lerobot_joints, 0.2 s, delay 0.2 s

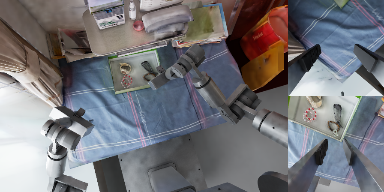R joints 137 -94 -105 -71 -1 108 12, 490 -103 173, 22 7 -97, 32 -95 0, 32. L joints 65 88 -67 -110 -10 122 5, 403 303 172, 17 -20 -97, -74 -67 0, 70. Camera 225 65 1198, 19 -6 -98, -27 -96 0
{"right_j1.pos": 137.1, "right_j2.pos": -94.4, "right_j3.pos": -105.4, "right_j4.pos": -70.6, "right_j5.pos": -0.9, "right_j6.pos": 107.9, "right_j7.pos": 12.2, "right_grip.pos": 34, "left_j1.pos": 65.1, "left_j2.pos": 87.6, "left_j3.pos": -67.4, "left_j4.pos": -110.1, "left_j5.pos": -9.7, "left_j6.pos": 121.5, "left_j7.pos": 4.8, "left_grip.pos": 73}

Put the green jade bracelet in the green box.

{"right_j1.pos": 135.8, "right_j2.pos": -94.1, "right_j3.pos": -105.1, "right_j4.pos": -81.8, "right_j5.pos": -1.1, "right_j6.pos": 116.4, "right_j7.pos": 10.2, "right_grip.pos": 33, "left_j1.pos": 65.1, "left_j2.pos": 87.6, "left_j3.pos": -67.4, "left_j4.pos": -110.1, "left_j5.pos": -9.7, "left_j6.pos": 121.5, "left_j7.pos": 4.8, "left_grip.pos": 72}
